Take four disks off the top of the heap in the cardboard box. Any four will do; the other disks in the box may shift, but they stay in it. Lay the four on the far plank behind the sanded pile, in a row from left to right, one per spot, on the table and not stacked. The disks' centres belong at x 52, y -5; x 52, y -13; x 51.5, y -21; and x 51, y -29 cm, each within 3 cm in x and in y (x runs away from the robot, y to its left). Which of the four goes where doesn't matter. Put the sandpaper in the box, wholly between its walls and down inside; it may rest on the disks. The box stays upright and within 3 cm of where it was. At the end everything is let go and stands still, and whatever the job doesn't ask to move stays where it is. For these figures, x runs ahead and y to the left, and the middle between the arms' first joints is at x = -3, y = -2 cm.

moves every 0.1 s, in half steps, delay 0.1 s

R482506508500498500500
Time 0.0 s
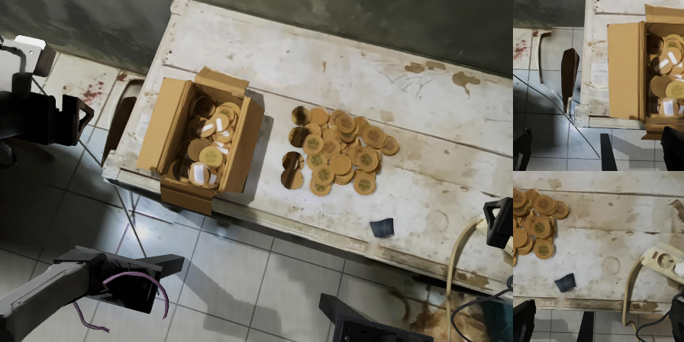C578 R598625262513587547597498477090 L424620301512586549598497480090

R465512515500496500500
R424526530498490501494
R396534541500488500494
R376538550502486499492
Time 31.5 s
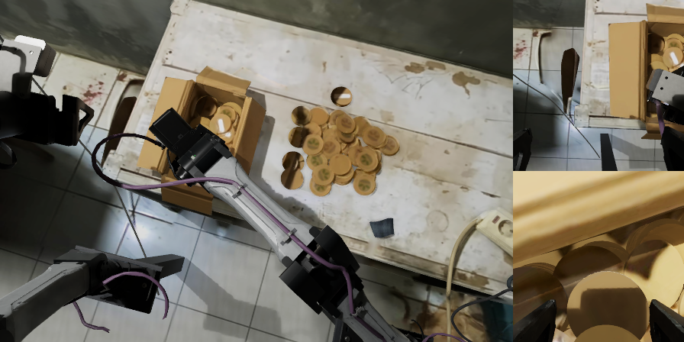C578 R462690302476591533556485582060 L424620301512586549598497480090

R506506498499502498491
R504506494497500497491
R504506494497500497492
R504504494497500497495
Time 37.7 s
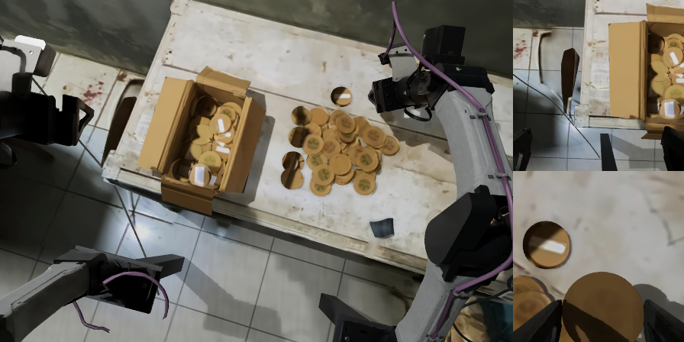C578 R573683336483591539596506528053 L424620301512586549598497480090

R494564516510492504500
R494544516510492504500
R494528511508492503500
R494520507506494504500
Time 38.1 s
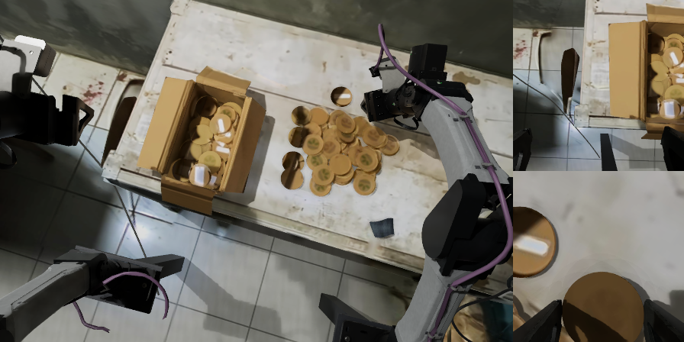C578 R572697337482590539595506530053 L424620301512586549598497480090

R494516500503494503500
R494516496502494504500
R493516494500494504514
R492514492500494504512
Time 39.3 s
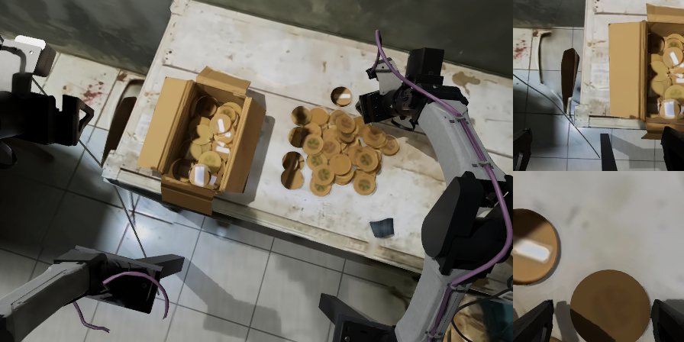C578 R571699337479589541594506534065 L424620301512586549598497480090

R501502497
hold
hold
R501502497
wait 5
R501484497 L515514505500506500500
R501468497 L530528509500514500500
R498438490 L562560520501536502488
R496408486 L587580531503554501488
R489386474505500496500 L606590540504574500485
R486366467512498493500 L613592548508584499491
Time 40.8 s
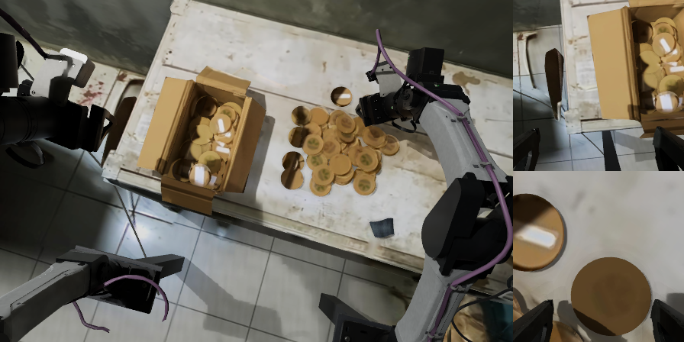C578 R570699335479591537594508533065 L431629302517588544595498468079

R480366458516498491500 L615592552508592499493
R475386450515496489500 L615592547510596498500
R477420455513498490500 L616594545511598495500
R482444462511498491500 L616598540511598495500
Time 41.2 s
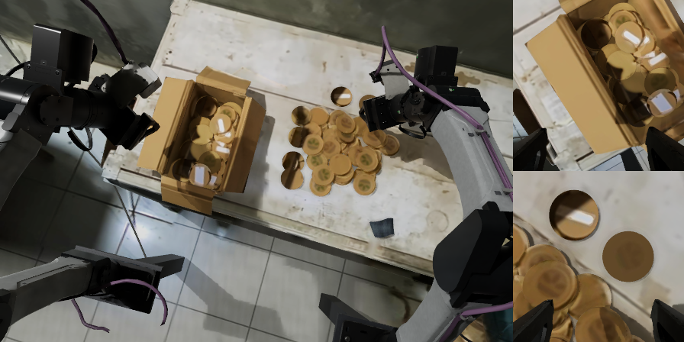C578 R567684326480591538593506535065 L449648309534589529569497428068

R493454488512500493500 L607592533508586494500
R501454508515502494500 L594582528508574494500
R504450520517502495500 L575556523510556492500
R501450519516502496500 L561534522510542492500
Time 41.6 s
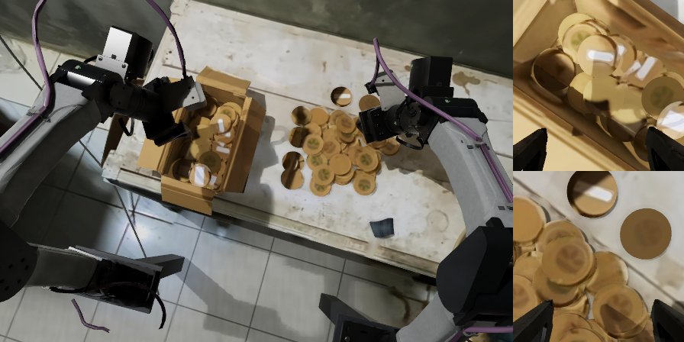C578 R565683320481592535593505536065 L464666313542590512535496406068

R501452519516502498500 L542510517510526492500
R501452517516502498500 L528498510507516491500
R501454517514502498500 L519494503503510492500
R500468511510502498500 L514494498500506494500
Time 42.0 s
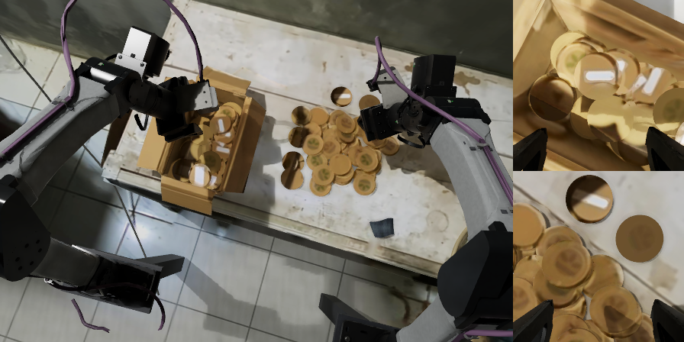C578 R566680321482590539593503536065 L469669315545589510523500403068

R499488507 L512496497498506494500
L512496497498504494500
R501504502 L510496498498504496500
R501504502 L507500497
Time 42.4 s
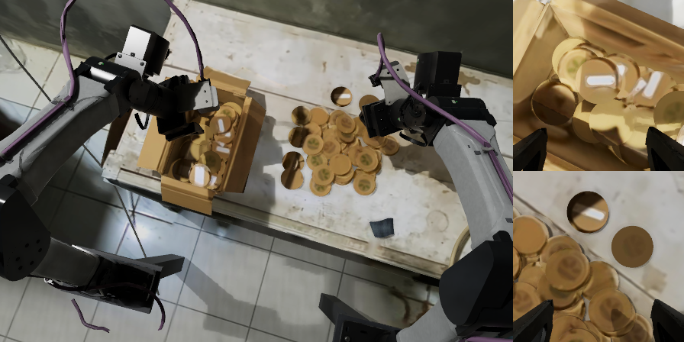C578 R566677322483589542593501536065 L470668315547588510521500402068

R501504502 L505502496
L500502496
hold
hold
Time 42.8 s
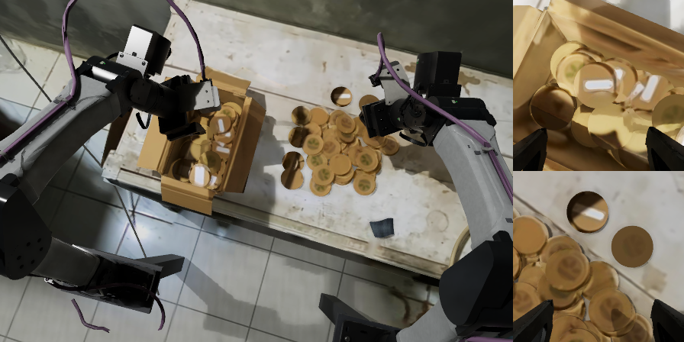C578 R566677322483589542593501535065 L471668315548587509520499402068

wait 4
R500504500
R500506500
R500506500
R500504500
R500504500
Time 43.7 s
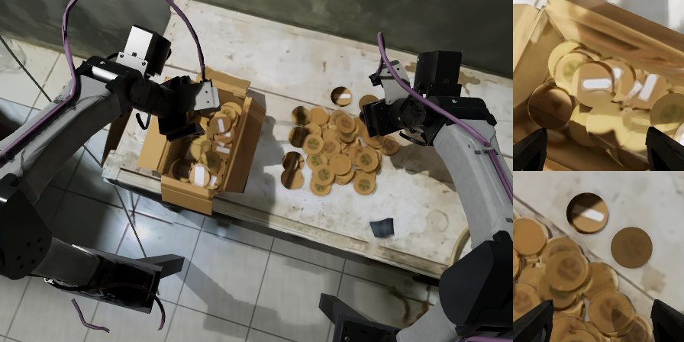C578 R566676323483589542594501535065 L470668315547588509520499402068

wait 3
L513514505
L527528508499500503500
L540548512498500505500
L540556514499498507500
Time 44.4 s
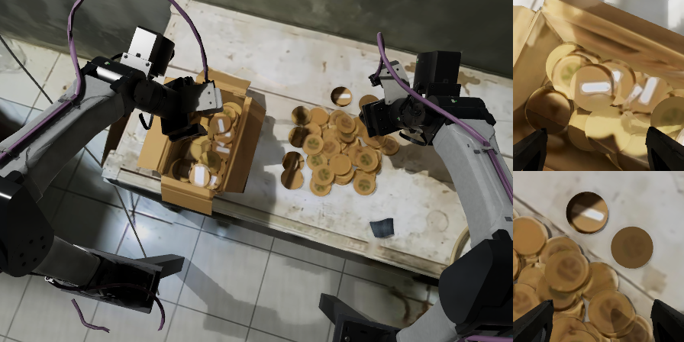C578 R566677323483589542594501535065 L472671315547588507519498402068

L533552517502496506500
L518530518504494505500
L512526519505494502500
L508528514503494503500
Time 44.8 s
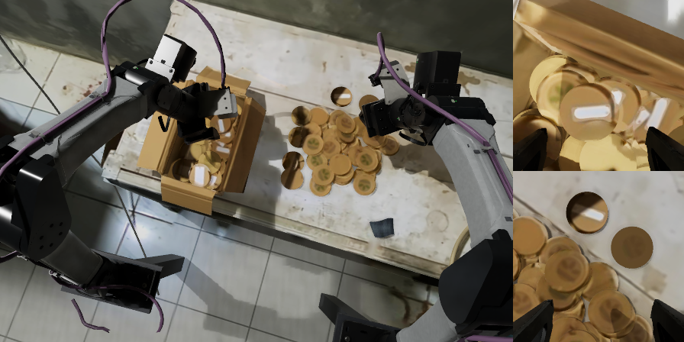C578 R566677323483589542594501535065 L478678315546589505518497402068

L509532511
L507534506
L505532502
L503532501
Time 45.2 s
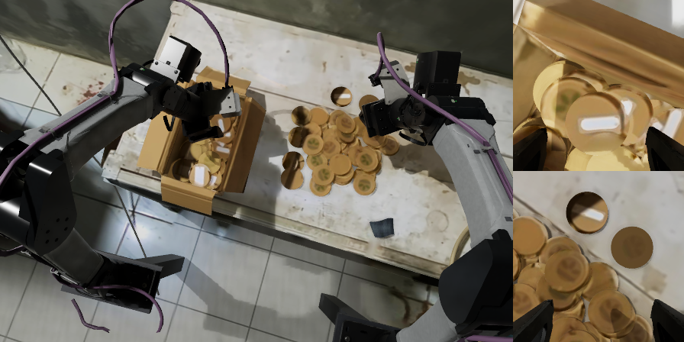C578 R566677323483589542594501535065 L479680317546589507519498402068

L501534497
L501536497
L500534496
L498528496
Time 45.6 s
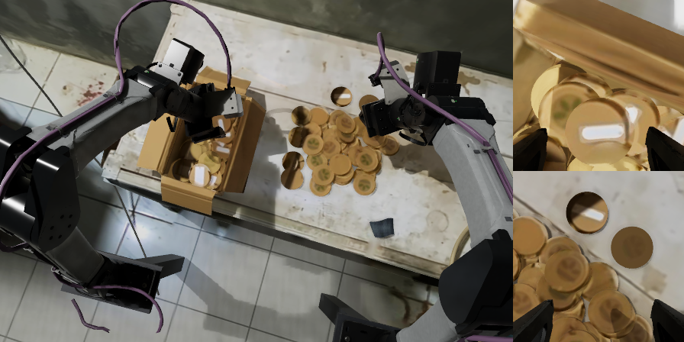C578 R566677323483589542594501535065 L480682318546589508519498402068

L498522494
L496520495
L495518493
L495520493
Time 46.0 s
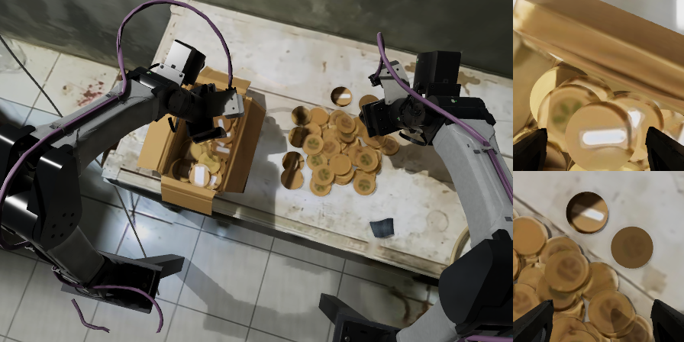C578 R566677323483589542594501535065 L481683318546588508519499402068

L495520493
L495516493
L497510497
hold
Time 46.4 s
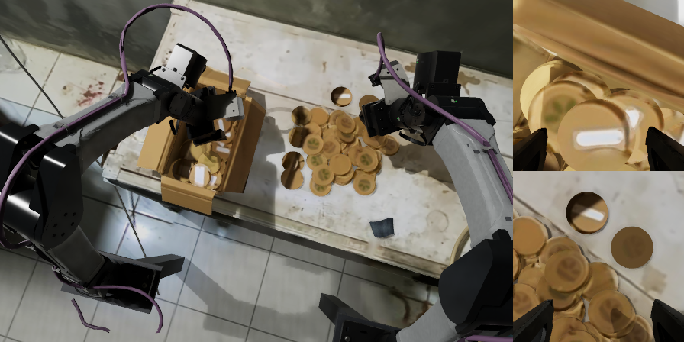C578 R566677323483589542594501535065 L480685317544589507520498402068

hold
hold
hold
hold
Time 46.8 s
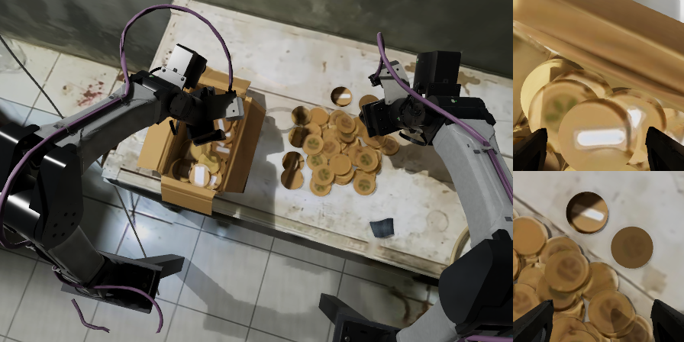C578 R566677323483589542594501535065 L480686317544589508521499402068

hold
L500502500
L500502500500502500495
L500502500500502500495
L500500500500502500491
L500500500502500499491
L500500500502500499491
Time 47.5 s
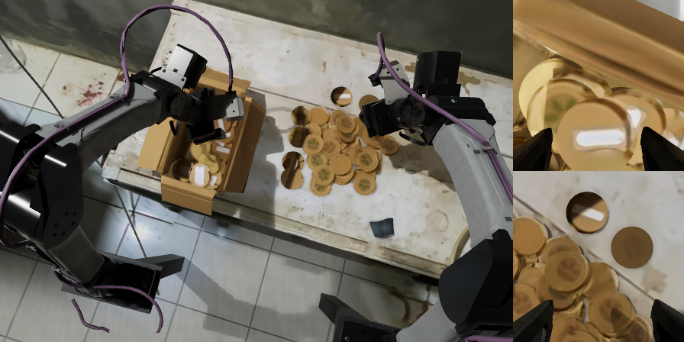C578 R566677323483589542594501535065 L480686317544589508521498402061

L500500500500500500491
L501500502502500499491
L499500503502500499492
L499500503502500499495
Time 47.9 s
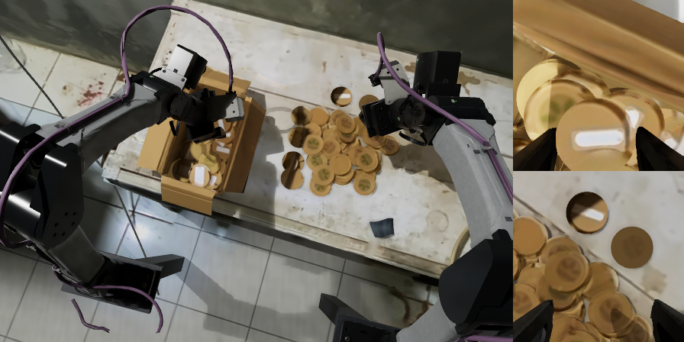C578 R566677323483589542594501535065 L480686317544589507520498402054

L499500503502500499495
L499480503502500499506
L499460503
L499422503
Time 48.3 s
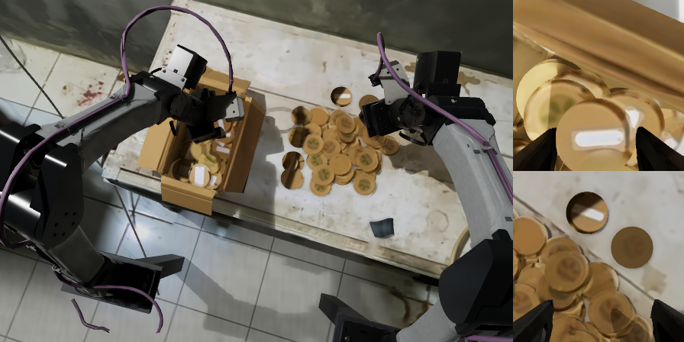C578 R566677323483589542594501535065 L480686317544589507520498402054

L499386503
L502368506
L501368502
L495412493
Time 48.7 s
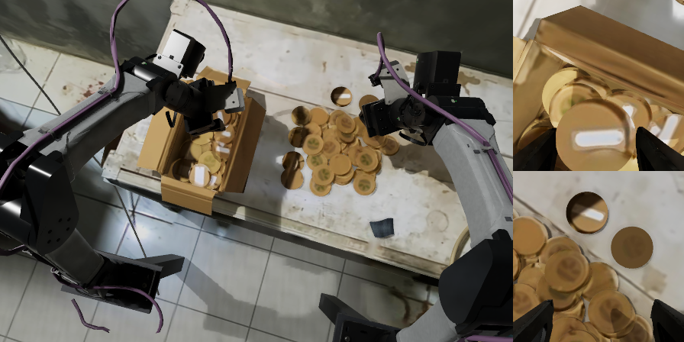C578 R566677323483589542594501535065 L481675319545589508520499402054

L492450486
L492472486
L494472492
L498470496
